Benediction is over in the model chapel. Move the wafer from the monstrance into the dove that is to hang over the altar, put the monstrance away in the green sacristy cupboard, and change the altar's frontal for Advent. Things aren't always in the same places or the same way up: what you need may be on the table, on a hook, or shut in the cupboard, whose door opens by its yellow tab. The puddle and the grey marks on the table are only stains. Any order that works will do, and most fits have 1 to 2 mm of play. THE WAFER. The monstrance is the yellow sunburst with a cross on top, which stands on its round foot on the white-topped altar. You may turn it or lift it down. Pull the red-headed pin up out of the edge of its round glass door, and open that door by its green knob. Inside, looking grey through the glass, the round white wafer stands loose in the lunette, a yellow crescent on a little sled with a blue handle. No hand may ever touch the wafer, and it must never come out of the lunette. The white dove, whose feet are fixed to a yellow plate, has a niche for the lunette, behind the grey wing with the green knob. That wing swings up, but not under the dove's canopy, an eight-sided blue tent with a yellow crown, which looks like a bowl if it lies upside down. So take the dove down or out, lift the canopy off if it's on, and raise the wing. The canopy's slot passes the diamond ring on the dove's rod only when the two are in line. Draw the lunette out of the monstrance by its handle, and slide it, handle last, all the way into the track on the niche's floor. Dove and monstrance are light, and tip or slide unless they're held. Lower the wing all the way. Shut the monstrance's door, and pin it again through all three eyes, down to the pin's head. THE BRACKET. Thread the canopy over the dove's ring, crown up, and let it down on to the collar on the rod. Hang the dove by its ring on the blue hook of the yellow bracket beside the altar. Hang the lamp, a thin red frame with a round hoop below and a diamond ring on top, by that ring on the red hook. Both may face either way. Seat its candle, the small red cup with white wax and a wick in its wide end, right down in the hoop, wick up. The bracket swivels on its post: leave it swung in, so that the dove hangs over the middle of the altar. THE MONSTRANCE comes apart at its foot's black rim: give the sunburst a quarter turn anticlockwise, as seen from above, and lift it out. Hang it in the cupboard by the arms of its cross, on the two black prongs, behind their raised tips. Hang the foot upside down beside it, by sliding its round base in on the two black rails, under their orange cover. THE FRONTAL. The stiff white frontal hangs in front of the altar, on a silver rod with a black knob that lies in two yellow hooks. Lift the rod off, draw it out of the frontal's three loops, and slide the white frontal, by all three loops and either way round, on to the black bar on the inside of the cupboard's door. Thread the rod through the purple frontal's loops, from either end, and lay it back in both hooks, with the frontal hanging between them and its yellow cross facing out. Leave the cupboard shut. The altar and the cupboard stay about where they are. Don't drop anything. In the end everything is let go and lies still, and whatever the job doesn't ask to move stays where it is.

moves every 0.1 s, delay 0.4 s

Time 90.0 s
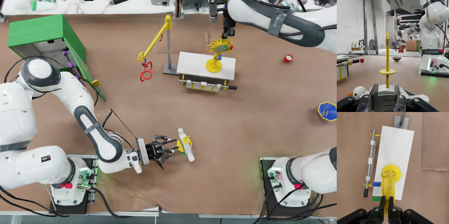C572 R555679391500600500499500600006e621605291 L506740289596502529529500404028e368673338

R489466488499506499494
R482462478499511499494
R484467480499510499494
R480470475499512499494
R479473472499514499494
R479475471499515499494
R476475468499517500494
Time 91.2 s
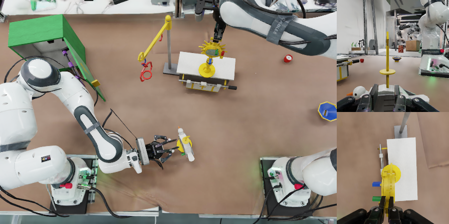C572 R542669377500600500525500597006e620603286 L506740289596502529529500404028e368673338

R485492476499514499494
R483498471499516499494
R480503467499519499494
R484503472500516499494
R483507472500516500494
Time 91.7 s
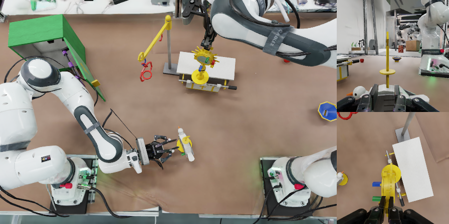C572 R533666367500600500545500589006e618603283 L506740289596502529529500404028e368673338

R482510474501517500494
R484510477501516501494
R483514476501516501494
R483517475501517501494
R483517476501516500494
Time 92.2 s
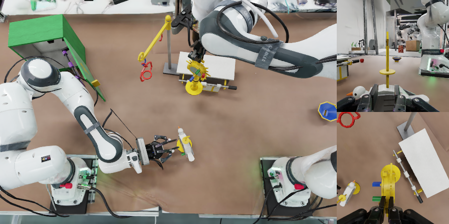C572 R525671356501600498563501578006e617603281 L506740289596502529529500404028e368673338

R482519474501517500494
R481520474501517500494
R481520477502517501494
R480523478502516500494
R481524481501515500494
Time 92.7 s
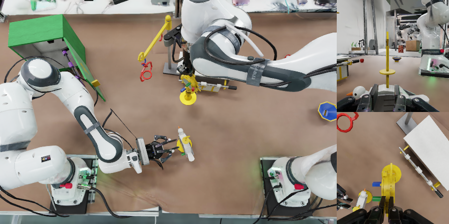C572 R518679347501600498577500564006e615603280 L506740289596502529529500404028e368673338

R482522485501513500494
R486522493501509500494
R489520500502505500494
R492517505502502500494
R494510508
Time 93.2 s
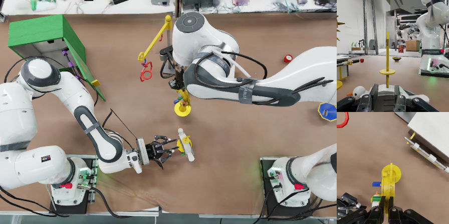C572 R512690336501600498589500545006e614603278 L506740289596502529529500404028e368673338

R494507509
R494505509
R494505510
R495505510
R495506510
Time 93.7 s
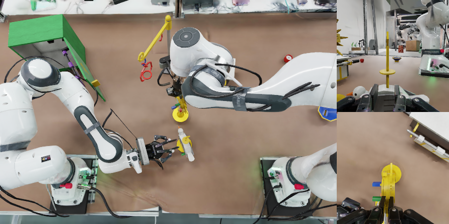C572 R510699331500600497593501537006e613603279 L506740289596502529529500404028e368673338

R495506510
R495505510
R495502510
R495499510
R494496511
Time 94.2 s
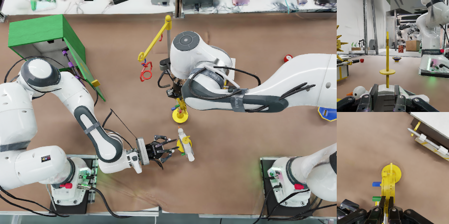C572 R510703331500600497593501537006e612604280 L506740289596502529529500404028e368673338

R494495511
R494495509
R494495508
R494495508
R494495508
